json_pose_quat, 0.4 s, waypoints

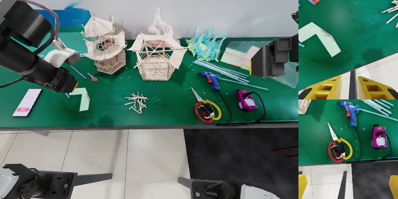R 271 -356 316, 46 -2 -89, -1 -100 2, 94. L 289 207 211, 26 -5 -96, -35 -93 -5, 17. Camera 60 -78 528, 50 5 -86, 5 -100 -3
{"right": {"position": [0.271, -0.356, 0.316], "rotation": [0.008, 0.972, -0.001, 0.234], "gripper": 0.094}, "left": {"position": [0.289, 0.207, 0.211], "rotation": [0.000, 0.974, -0.182, 0.133], "gripper": 0.017}}

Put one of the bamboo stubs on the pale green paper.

{"left": {"position": [0.310, 0.071, 0.111], "rotation": [-0.006, 0.937, -0.348, 0.030]}}
